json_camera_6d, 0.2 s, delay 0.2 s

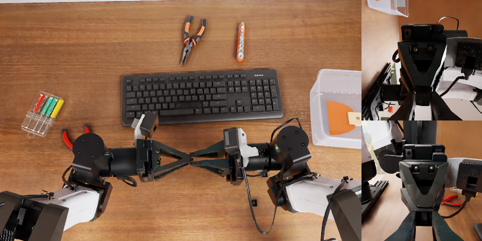R 30 78 732, -100 3 -2, -4 -93 37, 16. L 5 79 731, 100 -3 3, 1 -38 -93, 15. Camera 897, 1 -36 -93
{"right": {"position": [0.030, 0.078, 0.732], "rotation": [0.007, -0.374, -0.927, -0.040, -0.927, 0.374], "gripper": 0.016}, "left": {"position": [0.005, 0.079, 0.731], "rotation": [-0.039, -0.925, 0.377, 0.012, -0.378, -0.926], "gripper": 0.015}}

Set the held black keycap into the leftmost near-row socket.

{"right": {"position": [0.030, 0.078, 0.732], "rotation": [0.007, -0.374, -0.927, -0.040, -0.927, 0.373], "gripper": 0.029}, "left": {"position": [0.005, 0.080, 0.732], "rotation": [-0.039, -0.924, 0.380, 0.013, -0.381, -0.925], "gripper": 0.012}}
